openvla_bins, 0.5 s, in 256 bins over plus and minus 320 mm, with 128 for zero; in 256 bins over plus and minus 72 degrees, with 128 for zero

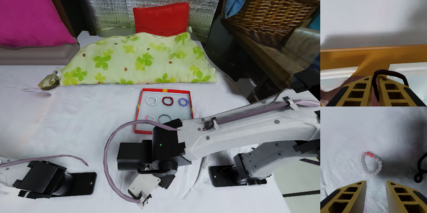R -11 225 440, -10 62 78, -78 -53 33, 26. L -823 138 387, -38 64 67, -45 -76 47, 6. Camera 542, 4 -62 -78

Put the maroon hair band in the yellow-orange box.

128 128 128 128 128 128 72 128 128 129 128 128 128 0
